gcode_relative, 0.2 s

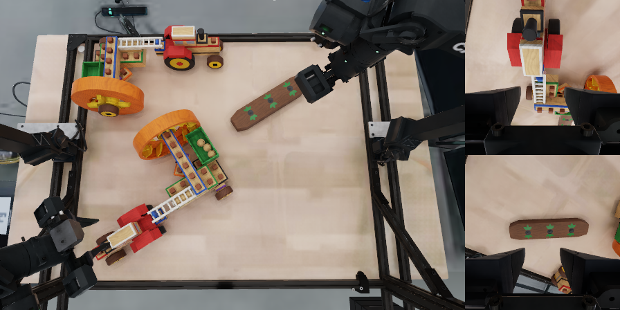R 100 -220 253, 8 17 -98, -53 84 10, 44. L -220 264 201, 22 -46 -86, 85 52 -6, 51. Camera -172 -22 805, 20 0 -98, -1 -100 0

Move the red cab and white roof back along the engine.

T1 G91 G1 X0.0 Y0.0 Z0.0 A0.0 B0.0 C0.0 S45.9
T2 G91 G1 X30.8 Y-3.8 Z30.0 A-1.4 B2.0 C0.1 S51.8
